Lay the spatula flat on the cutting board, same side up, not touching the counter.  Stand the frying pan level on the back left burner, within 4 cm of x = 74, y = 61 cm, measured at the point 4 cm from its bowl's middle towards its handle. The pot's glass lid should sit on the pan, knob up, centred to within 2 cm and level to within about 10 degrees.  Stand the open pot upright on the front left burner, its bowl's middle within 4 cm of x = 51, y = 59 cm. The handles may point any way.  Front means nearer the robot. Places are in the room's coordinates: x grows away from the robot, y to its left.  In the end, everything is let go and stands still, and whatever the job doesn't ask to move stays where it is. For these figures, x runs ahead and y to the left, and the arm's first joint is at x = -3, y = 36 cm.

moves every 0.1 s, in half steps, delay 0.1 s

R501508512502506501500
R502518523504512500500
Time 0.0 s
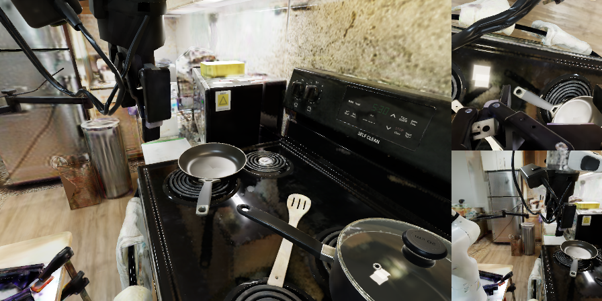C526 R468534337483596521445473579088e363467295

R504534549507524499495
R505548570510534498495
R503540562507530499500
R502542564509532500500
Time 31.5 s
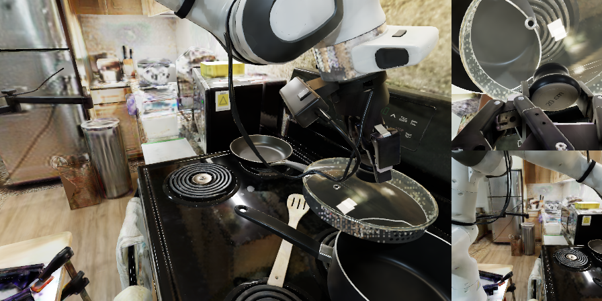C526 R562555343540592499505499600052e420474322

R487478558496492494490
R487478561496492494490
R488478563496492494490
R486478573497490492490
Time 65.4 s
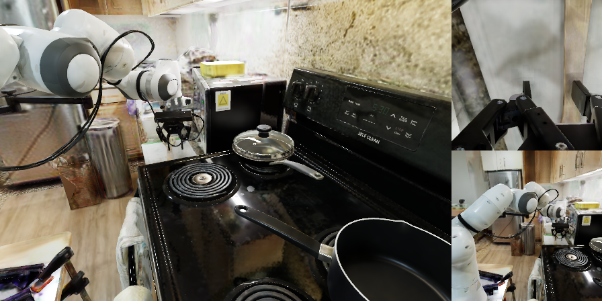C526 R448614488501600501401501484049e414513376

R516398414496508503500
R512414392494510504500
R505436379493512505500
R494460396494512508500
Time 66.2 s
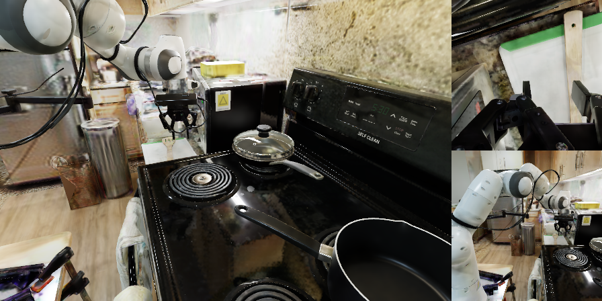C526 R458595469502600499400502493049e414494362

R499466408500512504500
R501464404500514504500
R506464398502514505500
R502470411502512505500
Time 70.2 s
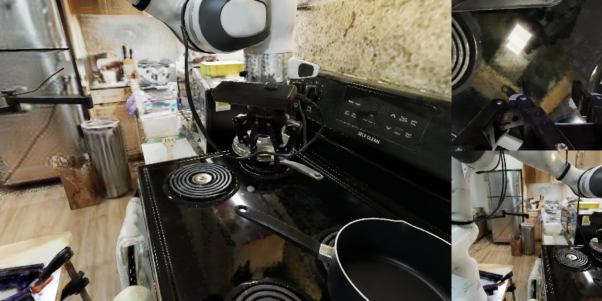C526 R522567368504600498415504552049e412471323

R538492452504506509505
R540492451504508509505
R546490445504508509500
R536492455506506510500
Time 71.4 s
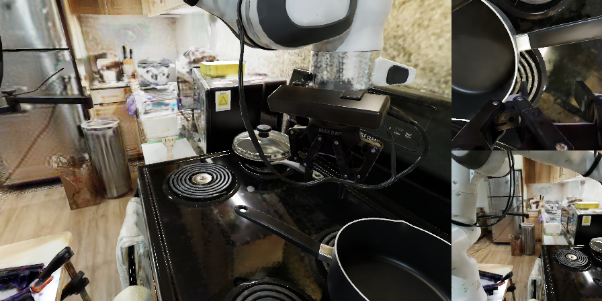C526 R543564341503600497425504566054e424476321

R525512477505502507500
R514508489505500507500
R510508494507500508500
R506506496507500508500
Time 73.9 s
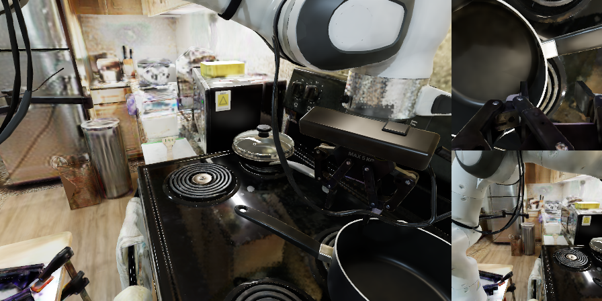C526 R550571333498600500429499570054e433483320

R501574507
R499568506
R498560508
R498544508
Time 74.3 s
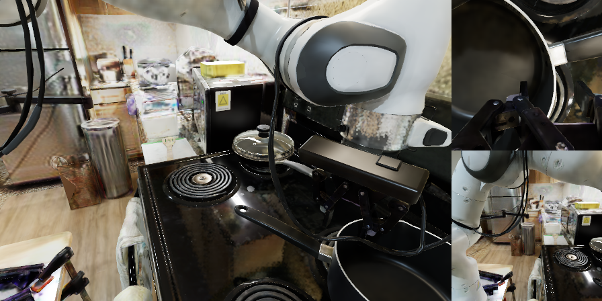C526 R550582333497600500429498570054e436485321

R497530510
R497518510
R496512509
R496510509
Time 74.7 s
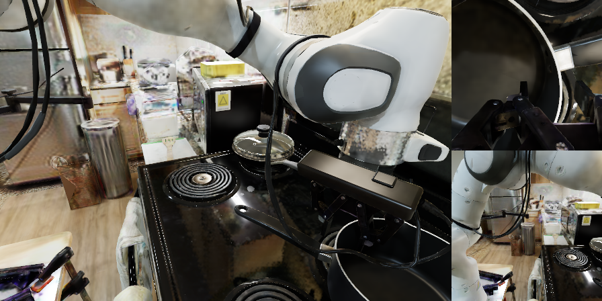C526 R551586333497600500429498570054e437486322

R496508509
R496508509501498494460
R497506510501498494460
R496506509501500494460
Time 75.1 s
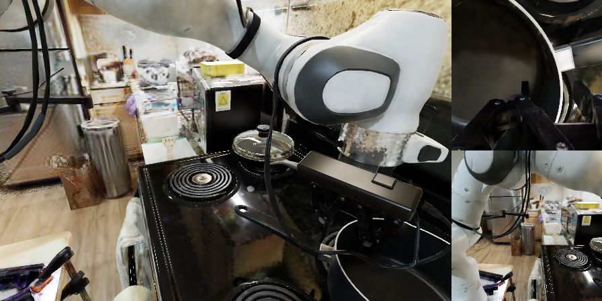C526 R551586333498600500429499570046e437486322

R494504508500500496460
R491500504501500498469
R492494503500500500478
R494490499500500500487
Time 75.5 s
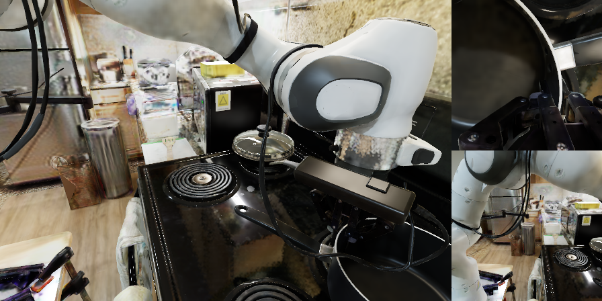C526 R551588334499600500428500569009e437486322

R496492498
R498492499
R498492499
R501492498
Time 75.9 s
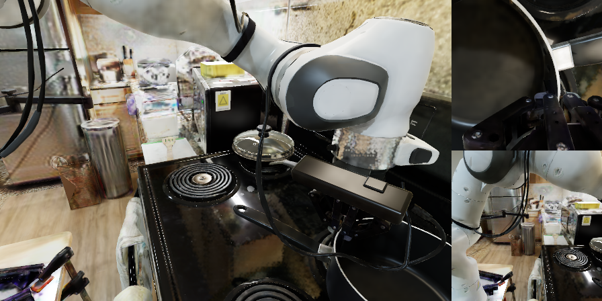C526 R550588334499600500428499569004e436485322

R501492498
R501492498
R501492498
R503478499
R501466498
R501442498
R502424496
R504424496
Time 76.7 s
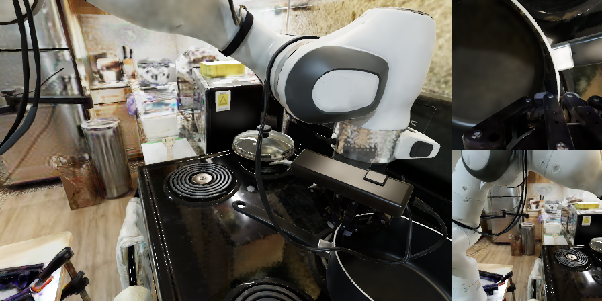C526 R549584335500600501428499569004e435484321

R507432495
R508454493
R511476492
R512488490
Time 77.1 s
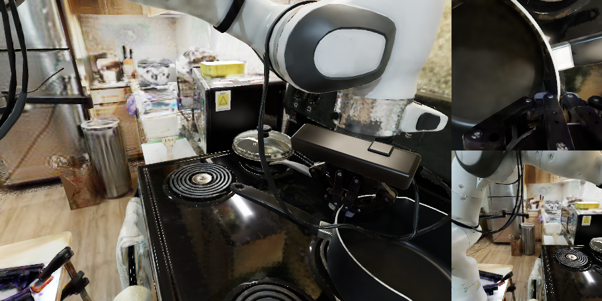C526 R549576335500600502428498569004e432482321

R512494490
R513494491
R513494491
R513494491
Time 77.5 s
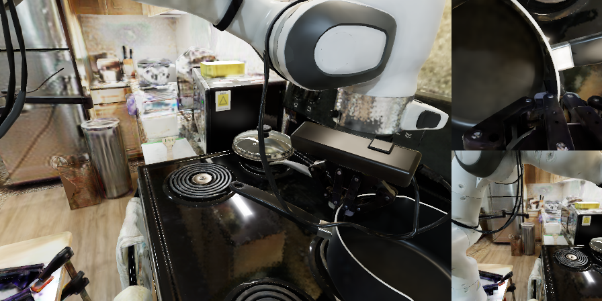C526 R548575335499600502428498569004e432482320

R514498494
R513502497
R510506498
R504506500
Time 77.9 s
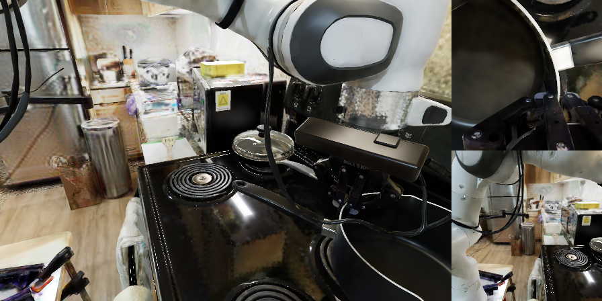C526 R550574334499600500428499569004e433482321

hold
hold
hold
R498496499
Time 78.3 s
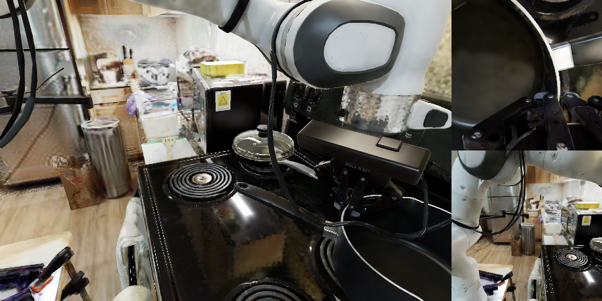C526 R550575334499600500428499570004e433483321

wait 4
R487484512
R478470522
R456442547
R436420564
R426420572
R419432571
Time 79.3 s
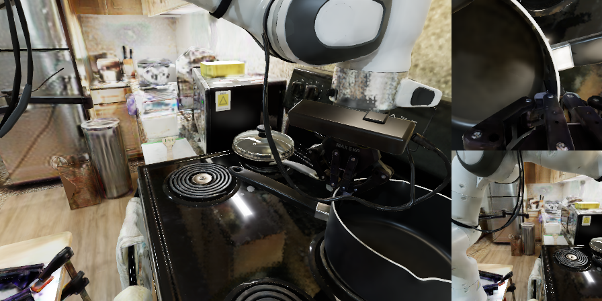C526 R547568341499600500428500569004e430481322

R416450565
R434474543
R433488545
R430494550
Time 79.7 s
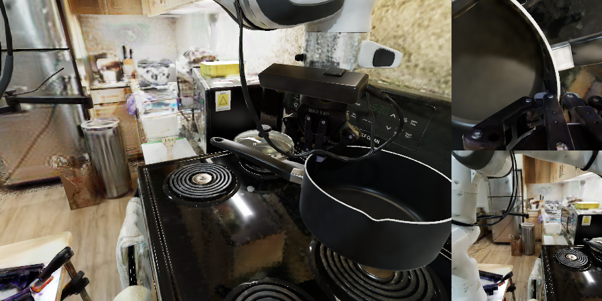C526 R538559351499600500428500570004e422476323

R422494562
R434496552
R432496555
R432500555
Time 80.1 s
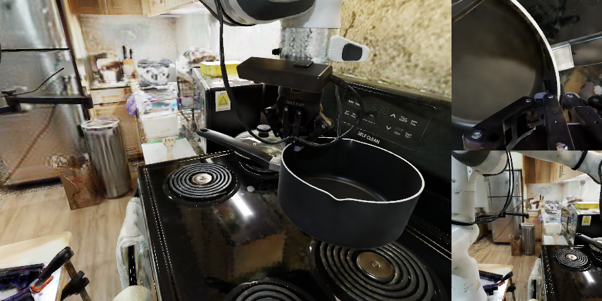C526 R530557359498600499428499570004e418473323

R426502563
R439504550
R437504554
R438504556503500495496
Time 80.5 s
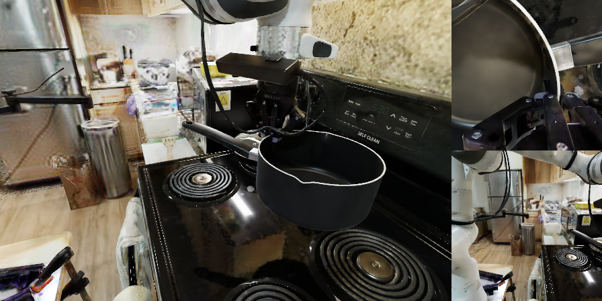C526 R522557368497600499428499570004e413471323

R432506564503500495496
R444504553503500495496
R442504554502500492496
R440504557502500492496
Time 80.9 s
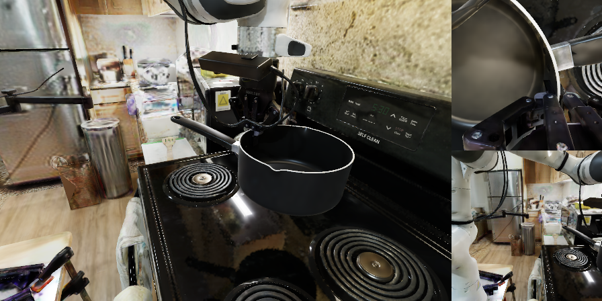C526 R514557377497600499429498570004e409470324

R432504564503500495496
R443504552503498495496
R442504554503498495496
R441504555503500495496
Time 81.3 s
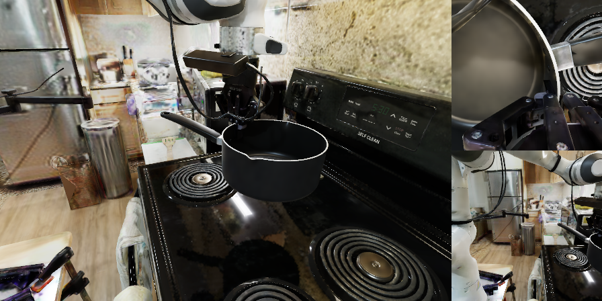C526 R505557385497600499429499570004e406469324

R435506563503500495496
R448506550503500495496
R444506553503498495496
R441504555503500495496
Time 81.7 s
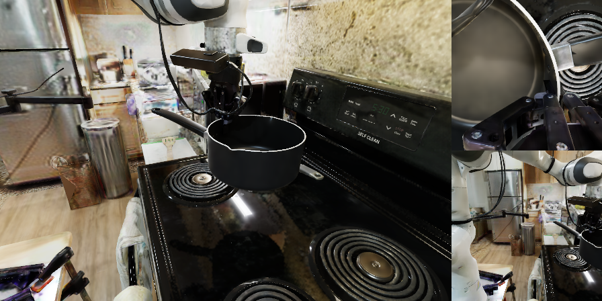C526 R498557394497600499429499570004e404468325

R435504563503500495496
R445504551503500495496
R444508553503498495496
R444514554503498495496
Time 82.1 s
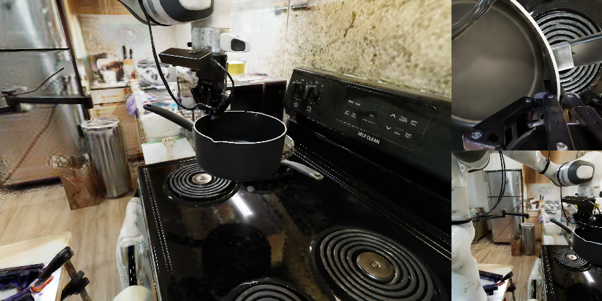C526 R490558403497600498429499570004e402468326

R436518560503500495496
R449516548503500495496
R448526550
R449536553
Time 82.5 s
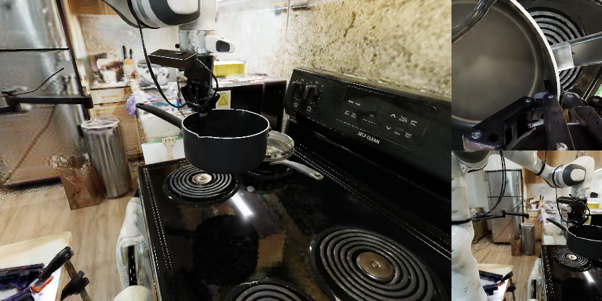C526 R482559411498600498429500570004e401468327

R444546559
R456542547
R458552548
R460560549
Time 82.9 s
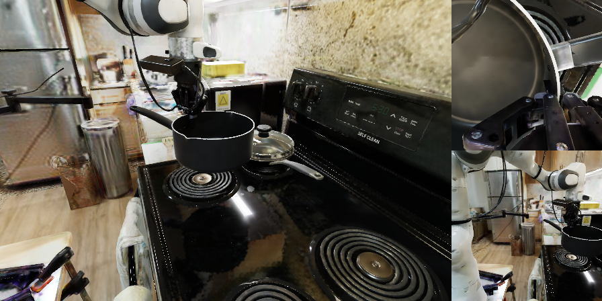C526 R475563419498600499429500570004e400469329

R456572552
R463560542
R465562538
R470560534
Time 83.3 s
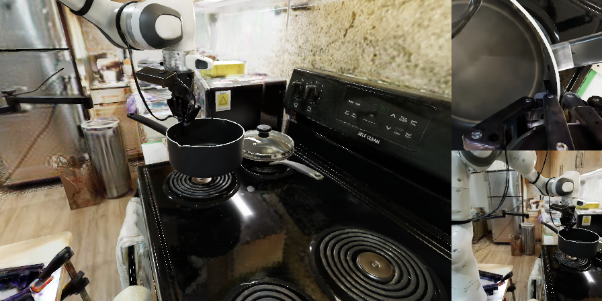C526 R469571425499600498429500570004e402470333

R470560532
R473552527
R479548521
R484542514
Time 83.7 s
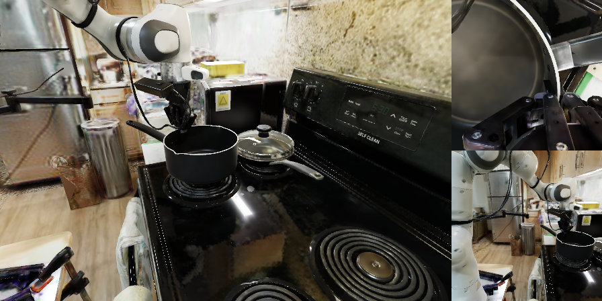C526 R466578429499600498429500570004e403471336

R488538510
R490532506
R491530504
R489528504
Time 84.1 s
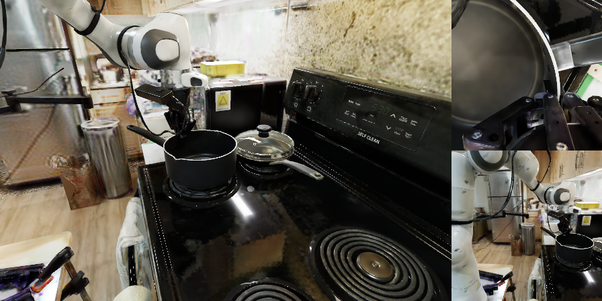C526 R465582430499600498429500570004e404472338

R489526504
R489524504
R489524504
R489522504
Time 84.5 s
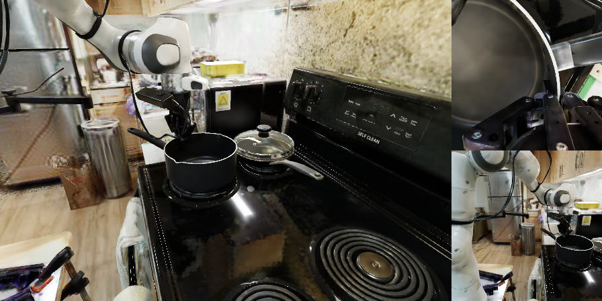C526 R465585430499600498429500570004e405473338

R487520503
R487516503503500499528
R488514501503500499528
R488512501503500499526
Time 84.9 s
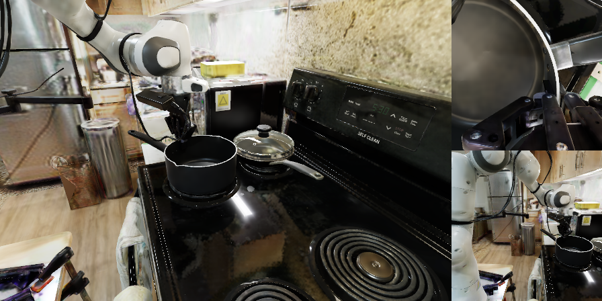C526 R465586431499600498429500570011e405473339

R487516500503500499517
R485520499502500501508
R486522497
R489520495
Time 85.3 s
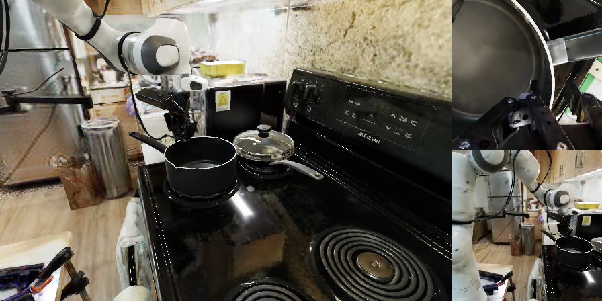C526 R465585431500600499429500570033e405473338

R494514495
R499508497
R501502498
hold
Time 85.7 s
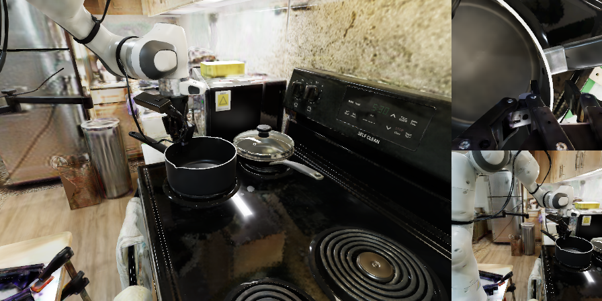C526 R464588431500600499429500570033e405473338

hold
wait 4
R500480500
R500462500
R500424500500498500509
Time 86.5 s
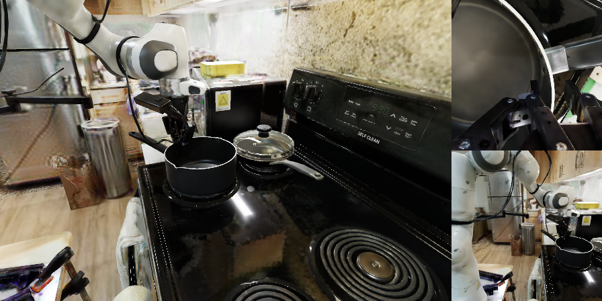C526 R464587431500600500429500570033e405473338

R498394499500498500509
R495372497499498502513
R494366495498498504506
R492388494497500505507
